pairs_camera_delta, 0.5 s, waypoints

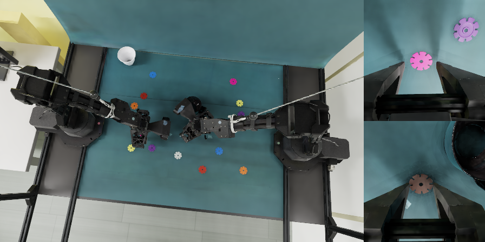R 43 24 1056, -21 4 98, 73 -66 18, 31. L -167 51 1048, -1 26 97, -11 96 -26, 44. Camera 1048, 1 -26 -97

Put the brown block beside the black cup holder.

R: position x=+0 y=+1 z=+5 rotation rx=+0.0 ry=+0.1 rz=+0.1 grip=-5 | L: position x=-3 y=+2 z=+4 rotation rx=-0.1 ry=-0.1 rz=+0.2 grip=-1
